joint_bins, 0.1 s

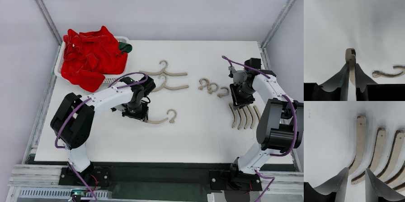R joints -7 98 69 -49 -3 -19, 316 -349 61, 20 4 -98, 21 -98 1, 24. L joints -39 102 72 -60 0 -116, 241 71 56, -1 1 -100, 97 -23 -1, 11. Camera -156 15 947, 48 2 -87, 3 -100 -1

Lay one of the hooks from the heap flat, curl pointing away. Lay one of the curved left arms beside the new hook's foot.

128 128 128 128 129 129 67 128 129 128 129 128 127 0
